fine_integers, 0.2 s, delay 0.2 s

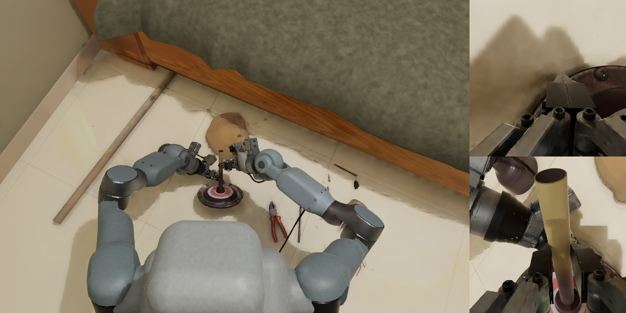R 459 23 177, 21 58 -79, 36 -79 -49, 16. L 438 24 13, -11 -60 -79, -36 -72 60, 0. Camera 33 -37 1484, 33 0 -94, 2 -100 0
45944,2268,17663,-24956,-3889,-4191,1643,43840,2357,1259,24356,-4986,124,0

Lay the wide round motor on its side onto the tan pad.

50954,1341,15373,-25048,-2341,-3545,0,44048,2919,1408,24313,-4972,-33,0
